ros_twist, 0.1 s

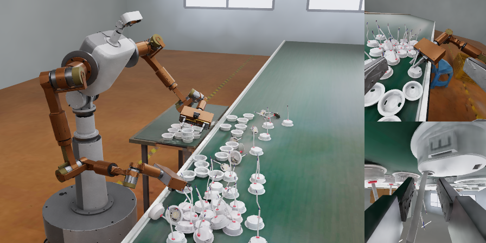R 492 -268 43, 52 67 -53, -79 61 0, 23. L 442 -61 215, 9 -98 -20, -97 -13 21, 84. Camera 991 -1671 874, -33 88 -34, 94 35 0

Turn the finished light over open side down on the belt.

right_twist: {linear: {x: -0.072, y: -0.082, z: 0.071}, angular: {x: 0.00, y: 0.00, z: 0.00}}
right_gripper: {position: 0.034}
left_twist: {linear: {x: 0.000, y: 0.000, z: 0.000}, angular: {x: 0.00, y: 0.00, z: 0.00}}
left_gripper: {position: 0.084}
